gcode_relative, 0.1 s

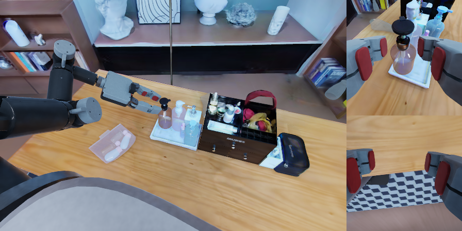R 335 -436 281, -2 -1 -100, -5 -100 1, 105. L 531 351 179, 42 -71 -57, -87 -50 -2, 68. Base. Head 27 52. Camera 73 36 790, 55 28 -79, 45 -90 -1

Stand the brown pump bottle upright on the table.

T1 G91 G1 X0.0 Y0.0 Z0.0 A0.0 B0.0 C0.0 S105.3
T2 G91 G1 X2.0 Y-2.6 Z-2.3 A0.0 B0.0 C0.0 S67.0
